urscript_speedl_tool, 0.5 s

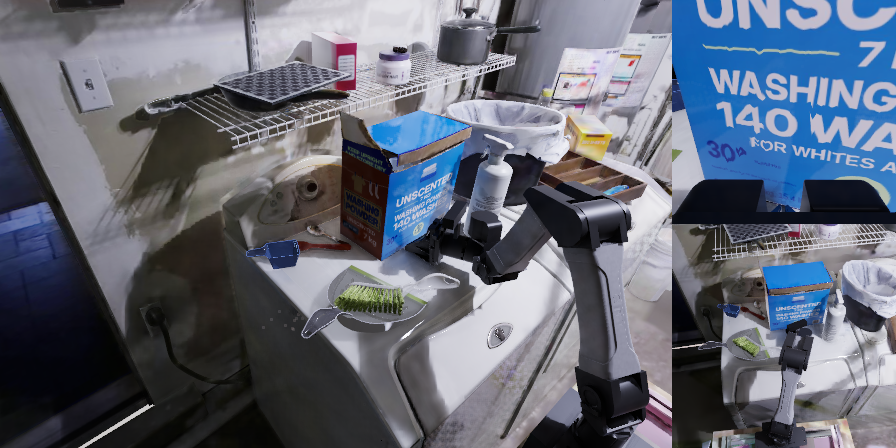R 197 609 769, -83 11 55, 55 -1 83, 2. Camera 610, 1 57 82, 100 -1 0

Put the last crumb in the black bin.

speedl(in_tool([0.158, -0.018, -0.081, -0.12, -0.04, 0.04]), a=5)
rq_move(255)
